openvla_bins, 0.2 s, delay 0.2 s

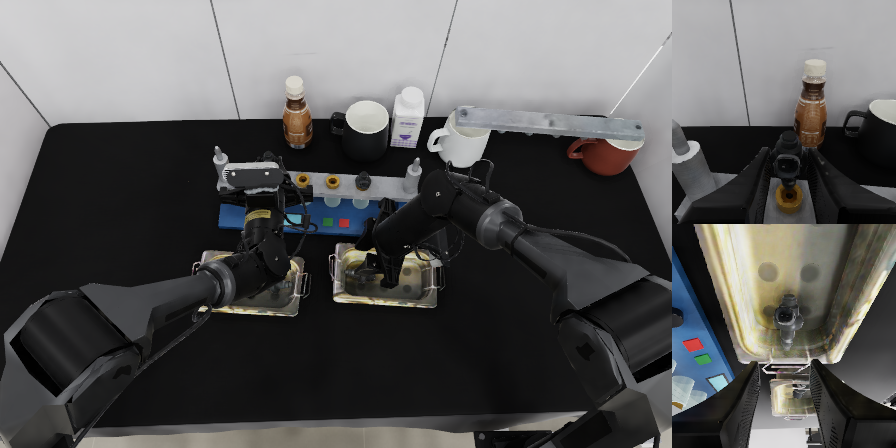R 46 57 749, -48 43 76, -3 86 -50, 38. L -111 -98 765, -4 -73 68, 100 -2 4, 27. Camera 755, 2 -49 -87

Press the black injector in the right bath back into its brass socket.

128 128 128 128 128 127 100 127 128 129 128 128 128 0
